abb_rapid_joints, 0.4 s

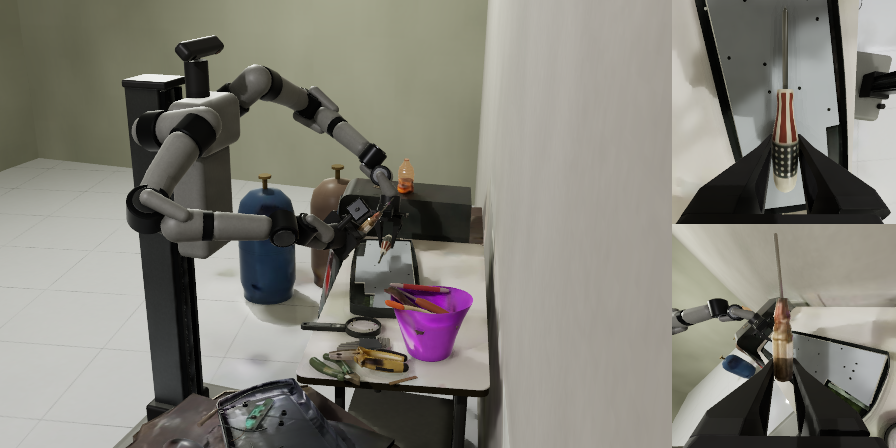R joints -10 63 -23 -124 75 24 -32, 437 -65 199, 32 92 -21, 72 -38 -58, 21. L joints -37 64 -51 -106 7 25 -55, 428 215 65, 3 -34 -94, -99 -12 1, 30. Camera 939 -1664 833, -31 89 -34, 94 33 0
T_ROB_R: MoveAbsJ [-10.2,63.5,-23.2,-123.8,75.3,24.3,-31.5], vmax, fine, tool0;
T_ROB_R: g_MoveTo 21.3;
T_ROB_L: MoveAbsJ [-36.6,64.1,-51.1,-106.4,6.8,24.7,-55.0], vmax, fine, tool0;
T_ROB_L: g_MoveTo 29.7;

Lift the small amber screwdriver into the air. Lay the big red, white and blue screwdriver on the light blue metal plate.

T_ROB_R: MoveAbsJ [-5.9,51.1,-24.6,-118.0,71.9,16.5,-39.4], vmax, fine, tool0;
T_ROB_R: g_MoveTo 0.0;
T_ROB_L: MoveAbsJ [-34.6,62.9,-51.0,-104.0,4.8,22.5,-53.6], vmax, fine, tool0;
T_ROB_L: g_MoveTo 0.0;
